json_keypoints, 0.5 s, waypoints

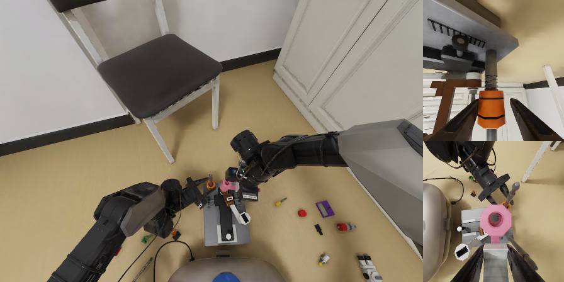R 366 -50 292, -3 21 -98, 100 -8 -5, 30. L 411 46 165, 53 -76 -37, 82 57 1, 44. Camera 230 40 823, 51 0 -86, -1 -100 0
{"right": {"points": [368.8, -75.3, 409.4, 340.7, -47.8, 293.3, 390.4, -51.9, 291.0]}, "left": {"points": [347.3, 137.6, 209.6, 437.4, 64.3, 165.5, 384.9, 28.0, 164.8]}}

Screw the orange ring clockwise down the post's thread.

{"right": {"points": [368.7, -75.4, 409.3, 348.7, -48.6, 292.8, 382.3, -51.4, 291.3]}, "left": {"points": [346.4, 135.1, 210.5, 425.4, 53.9, 166.2, 391.4, 31.3, 165.6]}}
